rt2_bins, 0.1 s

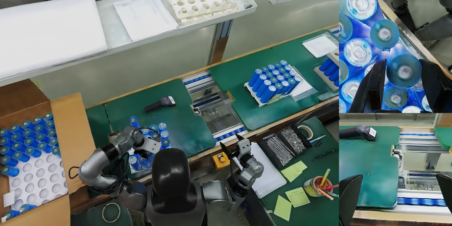R 238 -275 156, 88 38 -28, 38 -92 -3, 82. L 195 96 176, -17 -31 -93, -89 45 1, 37. Camera -89 18 1059, 48 -2 -88, -7 -100 -1

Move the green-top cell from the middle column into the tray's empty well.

0 128 128 128 128 128 128 0 128 128 138 128 128 141 187
